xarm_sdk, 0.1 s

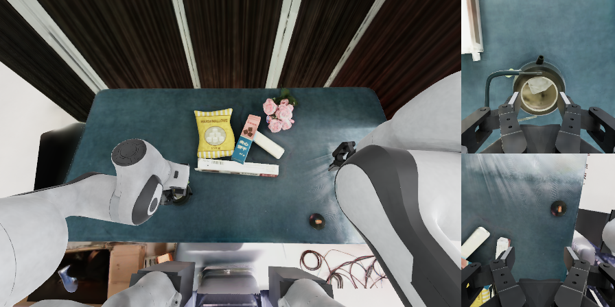R 323 -263 297, -1 0 -100, -99 -12 1, 64. L 338 209 84, -1 0 -100, -100 3 1, 49. Camera 183 -10 775, 40 3 -92, 4 -100 -2
right.set_servo_cartesian([323.5, -263.5, 296.8, 179.5, 0.2, -82.8])
right.set_gripper_position(638)
left.set_servo_cartesian([337.6, 208.9, 84.3, 179.7, -0.3, -91.6])
left.set_gripper_position(492)

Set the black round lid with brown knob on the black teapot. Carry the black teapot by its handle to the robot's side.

right.set_servo_cartesian([305.0, -285.9, 225.9, 178.6, 4.0, -62.0])
right.set_gripper_position(371)
left.set_servo_cartesian([376.8, 210.5, 100.9, 171.5, -0.2, -91.0])
left.set_gripper_position(294)
